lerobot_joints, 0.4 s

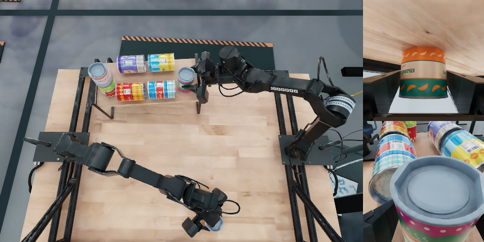R joints -36 102 66 10 -26 -12, 237 -1 194, 12 92 -38, 99 -12 1, 63. L joints -19 141 102 -2 20 16, -270 -111 31, -56 -55 -62, 70 -71 -1, 61. Camera -173 21 899, 33 -1 -95, 1 -100 1
{"right_j1.pos": -35.5, "right_j2.pos": 101.7, "right_j3.pos": 66.3, "right_j4.pos": 10.4, "right_j5.pos": -26.1, "right_j6.pos": -12.2, "right_grip.pos": 79, "left_j1.pos": -18.7, "left_j2.pos": 140.6, "left_j3.pos": 102.1, "left_j4.pos": -2.1, "left_j5.pos": 19.6, "left_j6.pos": 16.0, "left_grip.pos": 76}

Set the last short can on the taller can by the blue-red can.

{"right_j1.pos": -35.5, "right_j2.pos": 101.7, "right_j3.pos": 66.3, "right_j4.pos": 10.4, "right_j5.pos": -26.1, "right_j6.pos": -12.2, "right_grip.pos": 50, "left_j1.pos": -18.7, "left_j2.pos": 136.5, "left_j3.pos": 104.9, "left_j4.pos": -9.1, "left_j5.pos": 19.6, "left_j6.pos": 15.9, "left_grip.pos": 51}
